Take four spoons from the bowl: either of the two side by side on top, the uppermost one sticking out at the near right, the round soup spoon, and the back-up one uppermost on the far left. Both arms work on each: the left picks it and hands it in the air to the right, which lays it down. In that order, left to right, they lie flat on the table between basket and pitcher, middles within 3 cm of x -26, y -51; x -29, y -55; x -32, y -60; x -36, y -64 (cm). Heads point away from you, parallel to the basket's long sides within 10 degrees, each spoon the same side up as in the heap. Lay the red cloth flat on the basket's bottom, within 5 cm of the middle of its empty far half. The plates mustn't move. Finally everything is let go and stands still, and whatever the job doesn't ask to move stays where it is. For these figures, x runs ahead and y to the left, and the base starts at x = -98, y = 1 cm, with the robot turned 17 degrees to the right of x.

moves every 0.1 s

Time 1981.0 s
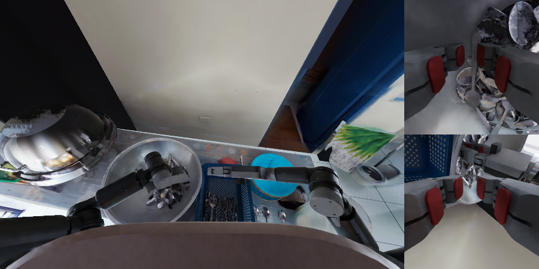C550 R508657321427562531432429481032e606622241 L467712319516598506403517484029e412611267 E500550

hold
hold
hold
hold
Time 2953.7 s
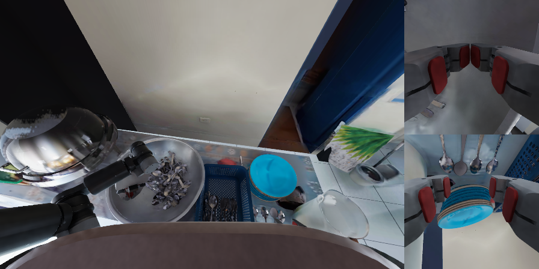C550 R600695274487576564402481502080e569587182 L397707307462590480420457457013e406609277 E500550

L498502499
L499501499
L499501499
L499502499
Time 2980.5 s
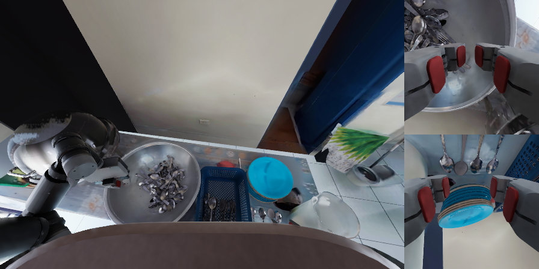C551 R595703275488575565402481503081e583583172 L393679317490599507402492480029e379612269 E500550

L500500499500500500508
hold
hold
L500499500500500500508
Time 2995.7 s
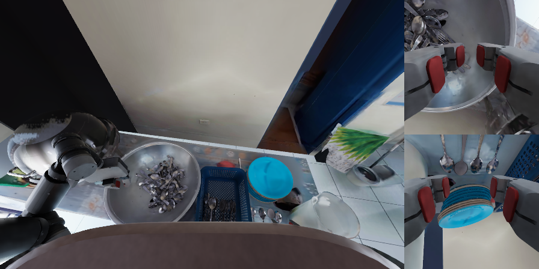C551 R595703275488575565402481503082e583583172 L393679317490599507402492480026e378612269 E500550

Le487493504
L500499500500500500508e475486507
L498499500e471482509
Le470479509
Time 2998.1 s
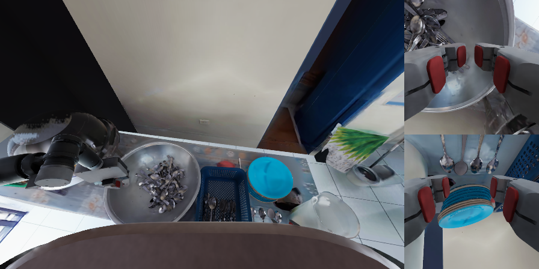C551 R595703275488575565402481503081e583583172 L392679317490599507403491480028e351581281 E500550

L500500500500500500508
hold
hold
L500499500500500500507
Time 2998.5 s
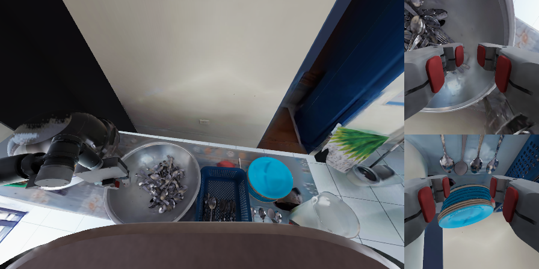C551 R595703275488575565402481503079e583583172 L392679317490599507402491480032e351581281 E500550

hold
hold
L500500500500500500506
hold
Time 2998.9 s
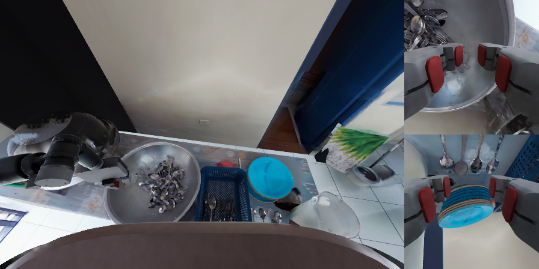C551 R595703275488575565402481503080e583583172 L392679317490599507402491480030e351581281 E500550

hold
hold
L500499500500500500506
hold
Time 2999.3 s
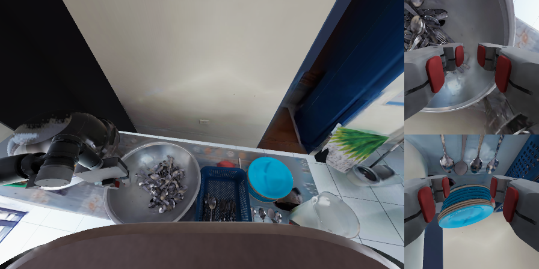C551 R595703275488575565402481503081e583583172 L392679317490599507402491480027e351581281 E500550

hold
L500500500500500500507
hold
hold
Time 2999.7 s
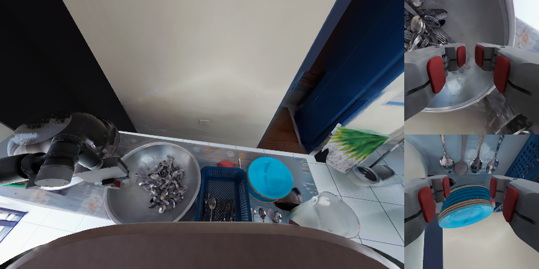C551 R595703275488575565402481503080e583583172 L392679317490599507402491480024e351581281 E500550

L500499500500500500506
L500499500500500500505
hold
hold
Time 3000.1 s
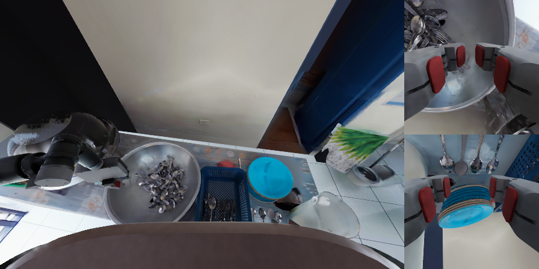C551 R595703275488575565402481503079e583583172 L392679317490599507402491480025e351581281 E500550

L500500500500500500507
hold
hold
L500499499500500500508
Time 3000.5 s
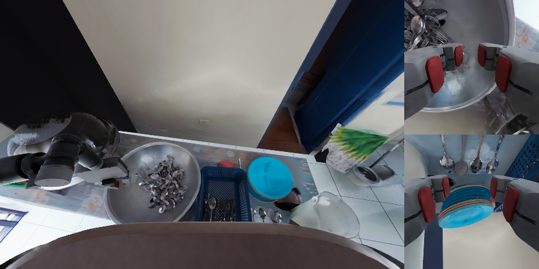C551 R595703275488575565402481503081e583583172 L392679317490599507402491480033e351581281 E500550

hold
hold
L500500500500500500506
L500500500500500500505
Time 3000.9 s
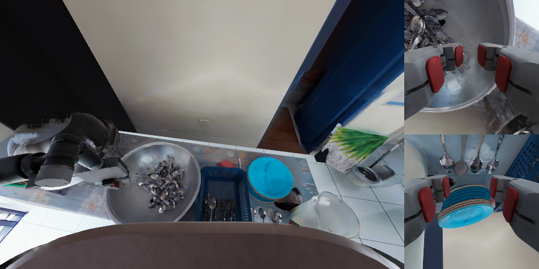C551 R595703275488575565402481503080e583583172 L392679317490599507402491480030e351581281 E500550

hold
hold
L500499500500500500508
hold
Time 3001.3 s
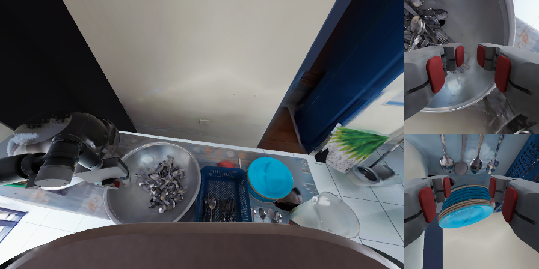C551 R595703275488575565402481503080e583583172 L392679317490599507402491480027e351581281 E500550

hold
L500500500500500500508
hold
hold
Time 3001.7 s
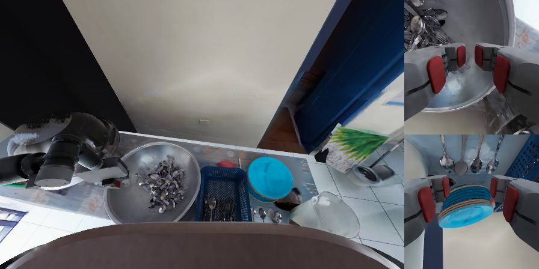C551 R595703275488575565402481503082e583583172 L392679317490599507402491480028e351581281 E500550

L500499500500500500507
hold
hold
L499500500500500500506
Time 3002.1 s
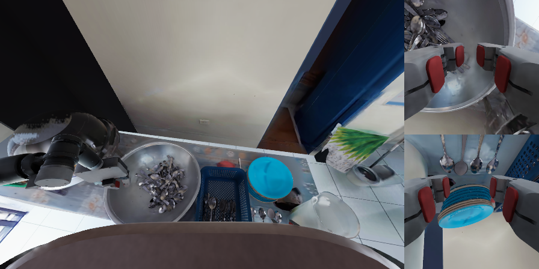C551 R595703275488575565402481503080e583583172 L392679317490599507402491480031e351581281 E500550

L499500500500500500505
hold
hold
L500499500500500500508
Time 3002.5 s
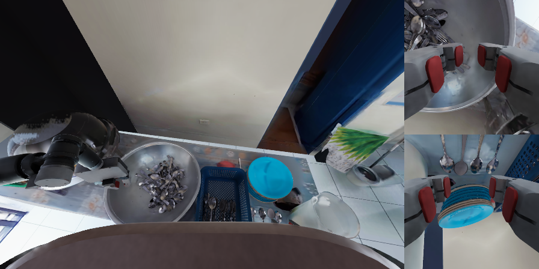C551 R595703275488575565402481503078e583583172 L392679317490599507402491480033e351581281 E500550

hold
hold
L500500500500500500505
hold
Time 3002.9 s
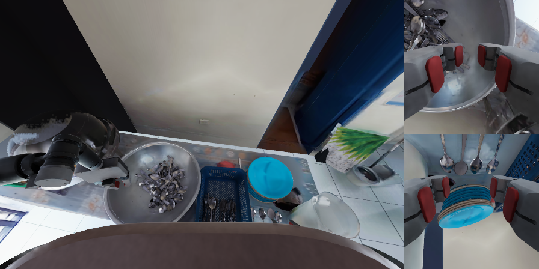C551 R595703275488575565402481503082e583583172 L392679317490599507402491480031e351581281 E500550

hold
hold
L500499500500500500509
hold
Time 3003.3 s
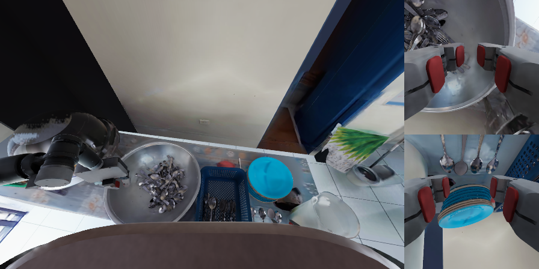C551 R595703275488575565402481503082e583583172 L392679317490599507402491480030e351581281 E500550

hold
L500500499500500500509
hold
hold
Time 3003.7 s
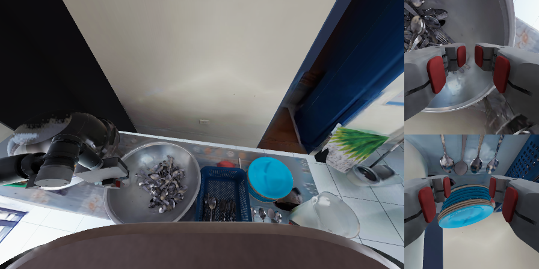C551 R595703275488575565402481503078e583583172 L392679317490599507402491480023e351581281 E500550

L500499500500500500506
L500499500500500500505
hold
hold
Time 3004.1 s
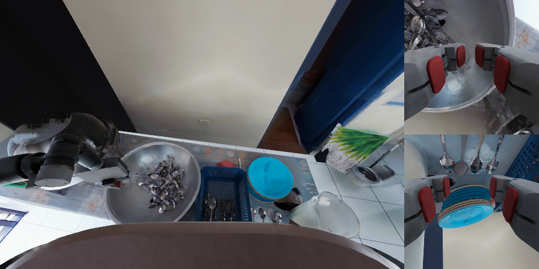C551 R595703275488575565402481503081e583583172 L392679317490599507402491480029e351581281 E500550

L500500500500500500508
hold
hold
L500499500500500500507
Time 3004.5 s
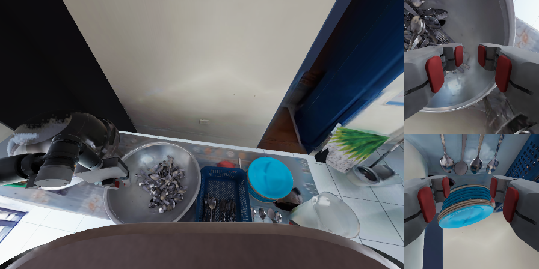C551 R595703275488575565402481503082e583583172 L392679317490599507402491480034e351581281 E500550

hold
hold
L500500500500500500506
L500500500500500500506
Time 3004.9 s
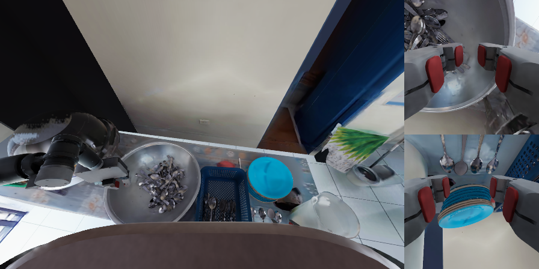C551 R595703275488575565402481503081e583583172 L392679317490599507402491480033e351581281 E500550

hold
hold
L500499500500500500508
hold
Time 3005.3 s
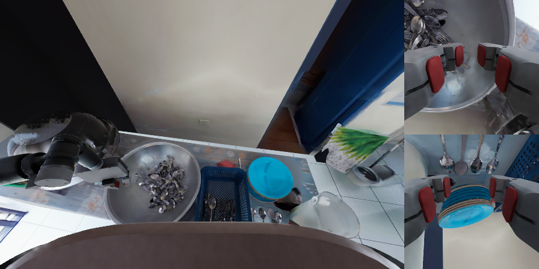C551 R595703275488575565402481503080e583583172 L392679317490599507402491480027e351581281 E500550

hold
R488483512499499501460 L500500500500500500507
R477467524498499502460
R481467531498501503485
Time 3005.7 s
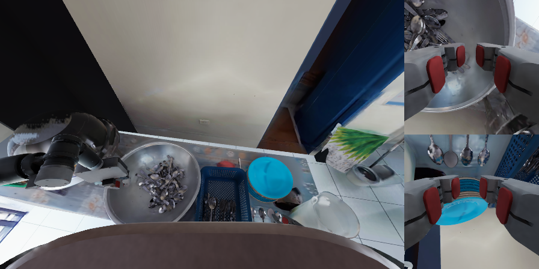C551 R588695281485576563403478504029e579583173 L392679317490599507402491480027e351581281 E500550

R486472535498503504473
R493483527498504504500 L499499500500500500506
R501492519499503503500
R501496515499503503500
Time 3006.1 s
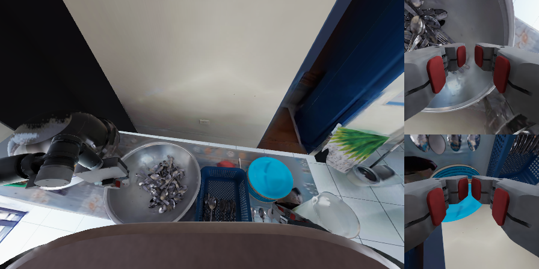C551 R585689291483577561405471510015e578590177 L392679317490599507402491480028e351581281 E500550

R501496515499504503500e495515513 L500500500500500500509
R501495516499504503500
R500496515498503503500
R500496511499502502500 L500499500500500500507
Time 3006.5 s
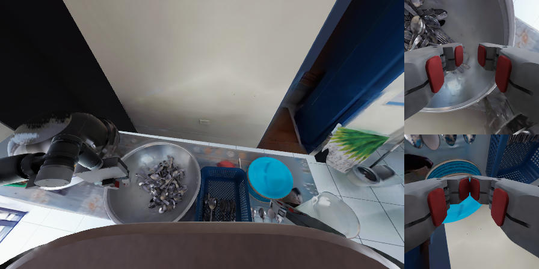C551 R585688296483578560407467516013e577596182 L392679317490599507402491480034e351581281 E500550

R501496512500503502500
R501498514499504504500
R502497516498504504500e503517517 L500500499500500500506
R502497515498504503500 L500500499500500500506
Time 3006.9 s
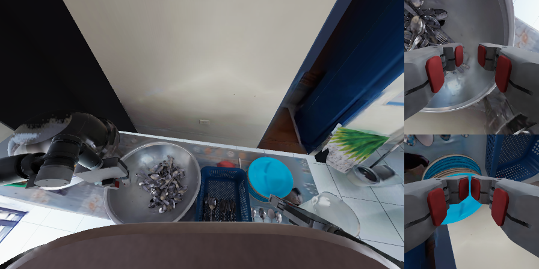C551 R586687302482579559410463522014e577602189 L392679317490599507402491480030e351581281 E500550

R502497516499504503500
R501497516499504504500
R501497513499503503500 L500499500500500500506
R501498513499503502500e488511524
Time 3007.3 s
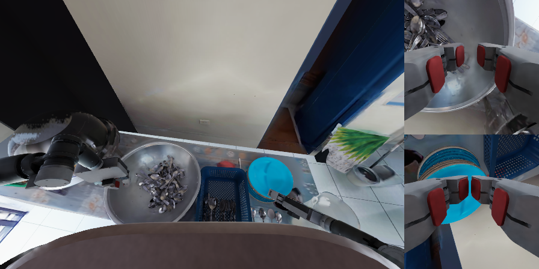C551 R586686307481579559413459527015e576608196 L392679317490599507402491480027e351581281 E500550

R501498514498503503500e484511529
R501496516498504504500 L500500500500500500508
R502496517499504504500
R501497515499504504500e490507527
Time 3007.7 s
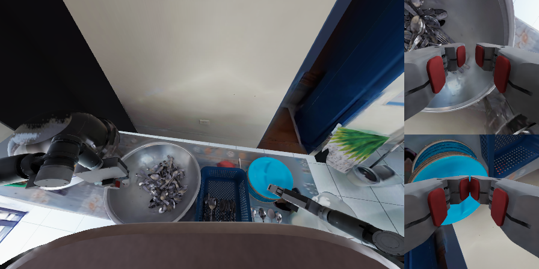C551 R587686313480580557417455533013e573612207 L392679317490599507402491480026e351581281 E500550

R502497513499504503500e484504529 L500499500500500500506
R501497513499504503500 L500499500500500500506
R500498508
R500498507500501502500e491500518
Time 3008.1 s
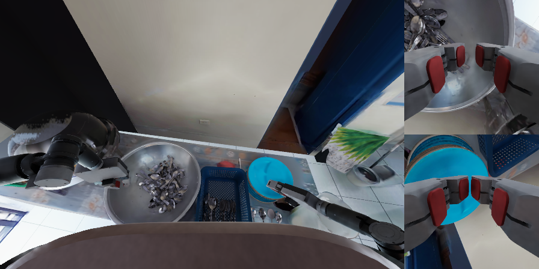C551 R587685317480580557420453537015e570614214 L392679317490599507402491480025e351581281 E500550

R500499508499502502500e489500522 L500500500500500500507
R500497510499503502500
R500497508499502502500
R501498508499502502500 L500499500500500500509
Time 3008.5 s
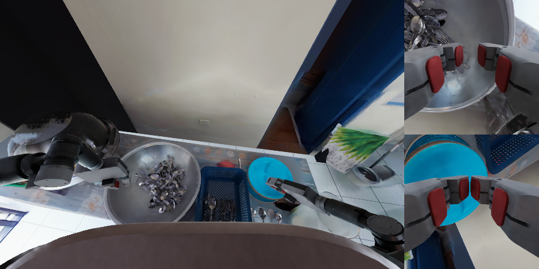C551 R587685320479580556423451541015e568615222 L392679317490599507402491480033e351581281 E500550

R501499507e492498518
R501499506500501501500e489496518
R499498506500502502500 L500500500500500500506
R500498505
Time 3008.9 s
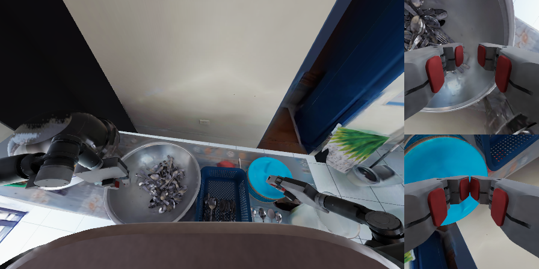C551 R588685323479580556424450542013e566614228 L392679317490599507402491480029e351581281 E500550

R500499504499501501500
R500499504e495498512 L500499500500500500506
R500499504500501501500e493497512 L500499500500500500505
R500499503
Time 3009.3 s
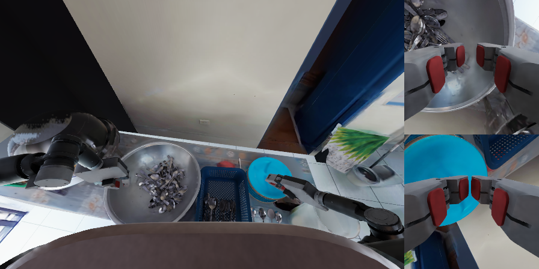C551 R588685324478580556426450544015e565614231 L392679317490599507402491480028e351581281 E500550

R500499503500501501500
R500499503 L500500499500500500507
R500499503500501501500
R500499502e497497510
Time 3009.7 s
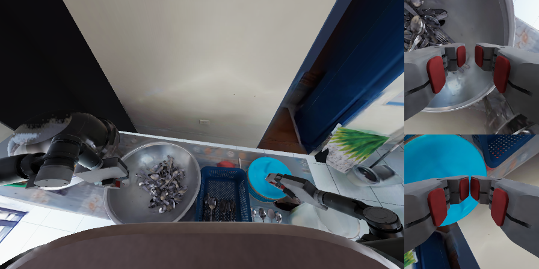C551 R587685325478580556427449545014e565614232 L392679317490599507402491480024e351581281 E500550

R500499502e496497511 L500499500500500500508
R500499503499501501500
R500499503
R501499503 L500500500500500500506
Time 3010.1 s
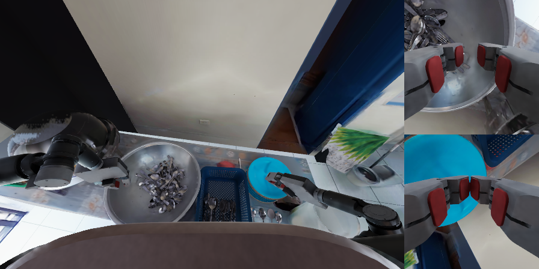C551 R588684326478580556428448546013e564613235 L392679317490599507402491480032e351581281 E500550

R500499503500501501500
R500499503
hold
Re497497506 L500499500500500500507
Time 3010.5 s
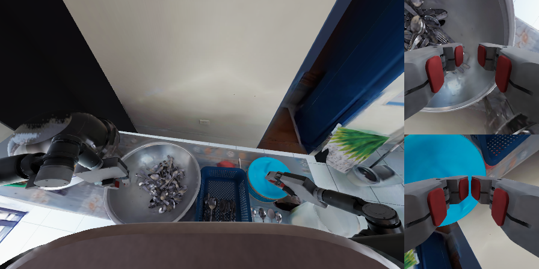C551 R588684327478580556429448546015e564613236 L392679317490599507402491480033e351581281 E500550

Re496497505
hold
L500500500500500500508
hold
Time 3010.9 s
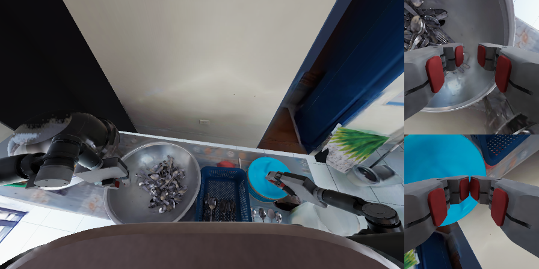C551 R588684327478580556429448547014e563613237 L392679317490599507402491480028e351581281 E500550

hold
L499499500500499500507
hold
hold
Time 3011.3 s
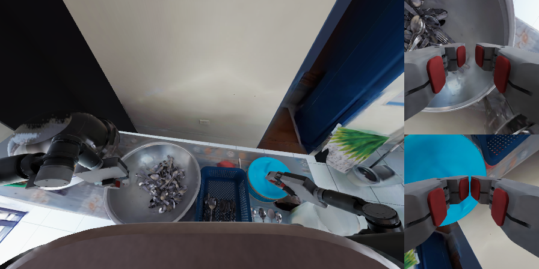C551 R588684327478580556429448547014e563613237 L392679317490599507402491480024e351581281 E500550

L500500500500500500506
hold
hold
hold
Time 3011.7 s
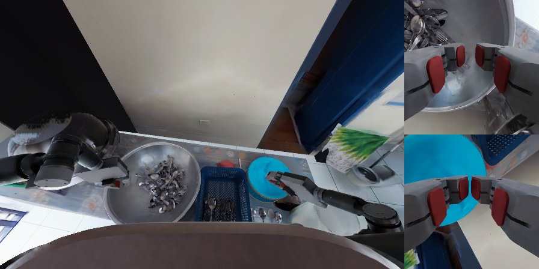C551 R588684327478580556429448547015e563613237 L392679317490599507402491480029e351581281 E500550

L500499500500500500507
hold
hold
L500500500500500500508
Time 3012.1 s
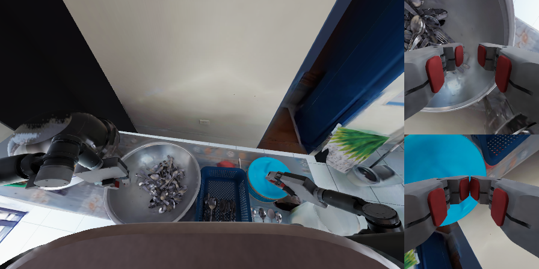C551 R588684327478580556429448547013e563613237 L392679317490599507402491480033e351581281 E500550

hold
hold
L500499500500500500506
L500499500500500500506
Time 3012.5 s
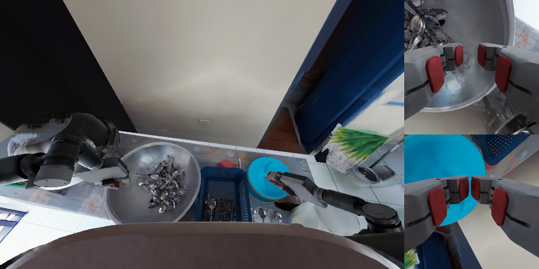C551 R588684327478580556429448547014e563613237 L392679317490599507402491480030e351581281 E500550

hold
hold
L500500500500500500508
hold
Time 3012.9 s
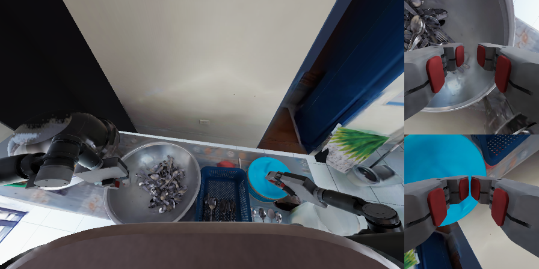C551 R588684327478580556429448547015e563613237 L392679317490599507402491480027e351581281 E500550

hold
L500499500500500500507
hold
hold
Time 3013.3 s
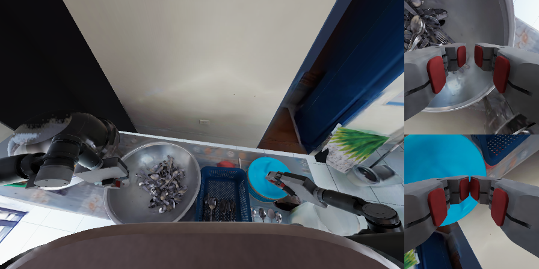C551 R588684327478580556429448547013e563613237 L392679317490599507402491480028e351581281 E500550

L500500499500500500507
hold
hold
L500499500500500500505
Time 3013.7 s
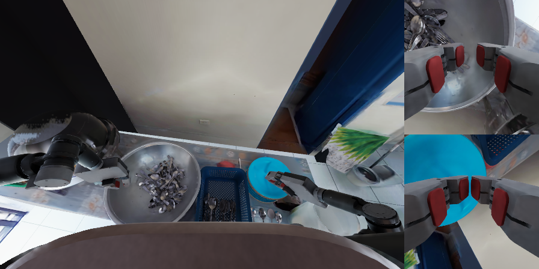C551 R588684327478580556429448547014e563613237 L392679317490599507402491480031e351581281 E500550

L500499500500500500506
hold
hold
L500500500500500500509
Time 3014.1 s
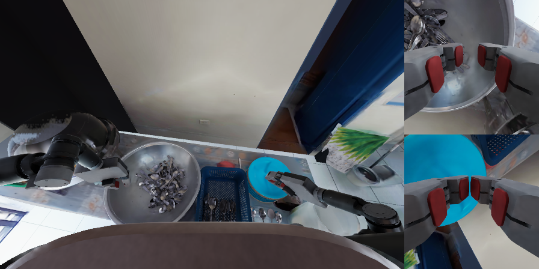C551 R588684327478580556429448547014e563613237 L392679317490599507402491480033e351581281 E500550

hold
hold
L500499500500500500508
hold
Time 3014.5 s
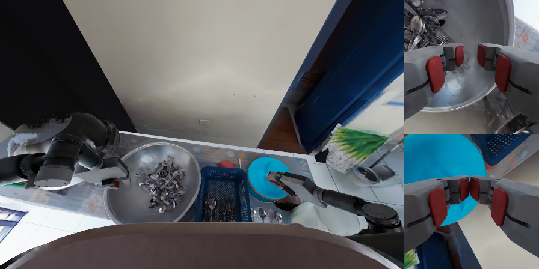C551 R588684327478580556429448547013e563613237 L392679317490599507402491480028e351581281 E500550

hold
L500500500500500500507
hold
hold
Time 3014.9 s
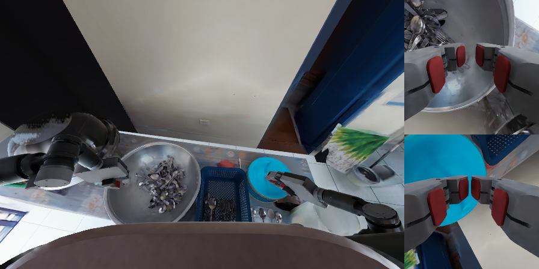C551 R588684327478580556429448547015e563613237 L392679317490599507402491480027e351581281 E500550

L500499500500500500505
L500499500500500500506
B499498506
B498497512
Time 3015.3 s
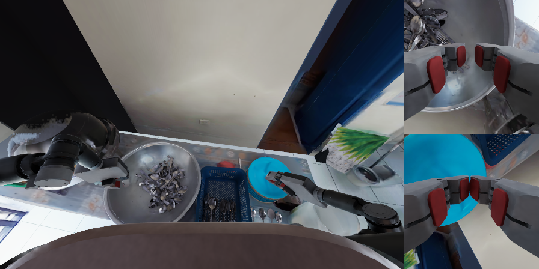C551 R588684327478580556429448546014e563613237 L392679317490599507403491480029e351581280 E500550

L500500500500500500508 B497495515
B497494519
B496493521
L500499500500500500507 B496493521
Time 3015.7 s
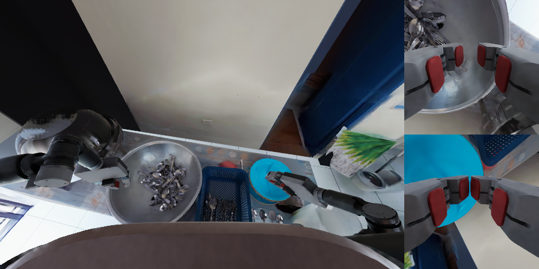C551 R588684327477580556428448546014e563613237 L392679316490599507403491479033e351581280 E500550

B496493521
B496493521
B497493521
L500500500500500500507 B497493521
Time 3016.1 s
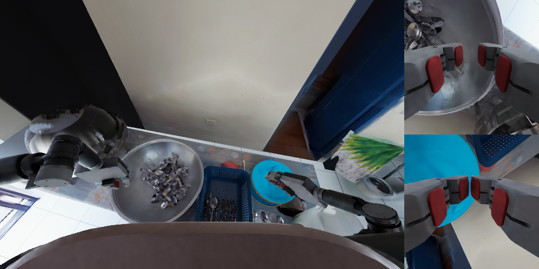C551 R592686323477580555428448546015e568615233 L396680311489599507403491479034e355582275 E500550

B496493521
B496493521
L500499500500500500508 B496493521
B496493521
